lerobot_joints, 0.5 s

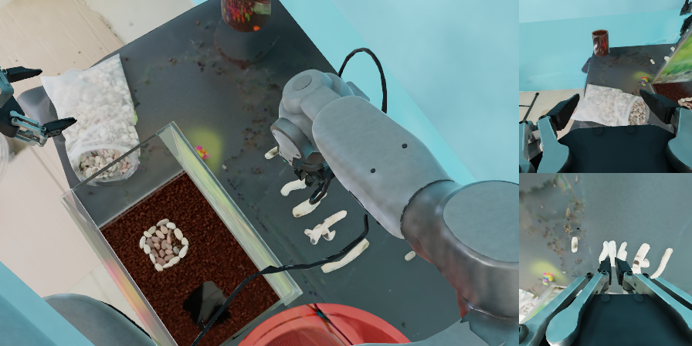R joints 20 74 -96 78 165 -13 49, 456 -45 60, 0 -1 -100, -9 -100 1, 12. L joints 121 -50 -42 -113 -33 -1 7, 299 335 137, 79 -20 -58, -25 -97 0, 100. Camera 145 -198 1096, 25 20 -95, 63 -78 0
{"right_j1.pos": 19.8, "right_j2.pos": 73.9, "right_j3.pos": -96.0, "right_j4.pos": 78.1, "right_j5.pos": 164.9, "right_j6.pos": -13.4, "right_j7.pos": 48.5, "right_grip.pos": 12, "left_j1.pos": 120.5, "left_j2.pos": -50.3, "left_j3.pos": -42.3, "left_j4.pos": -112.8, "left_j5.pos": -32.7, "left_j6.pos": -0.9, "left_j7.pos": 7.5, "left_grip.pos": 100}

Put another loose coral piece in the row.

{"right_j1.pos": 10.5, "right_j2.pos": 77.9, "right_j3.pos": -85.0, "right_j4.pos": 71.1, "right_j5.pos": 165.1, "right_j6.pos": -4.8, "right_j7.pos": 56.2, "right_grip.pos": 0, "left_j1.pos": 120.5, "left_j2.pos": -50.3, "left_j3.pos": -42.3, "left_j4.pos": -112.8, "left_j5.pos": -32.7, "left_j6.pos": -0.9, "left_j7.pos": 7.5, "left_grip.pos": 100}
